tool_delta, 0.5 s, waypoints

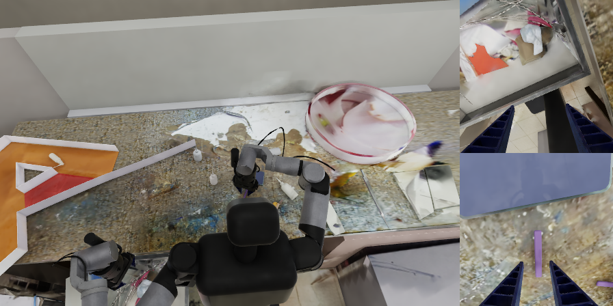R 52 1140 546, 0 100 0, 94 0 -33, 33. L -428 1103 173, 0 100 0, 35 0 94, 66. Camera 1166, -2 82 57, 100 2 0

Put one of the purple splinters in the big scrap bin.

R499501517500500500501 L500500500500500500499
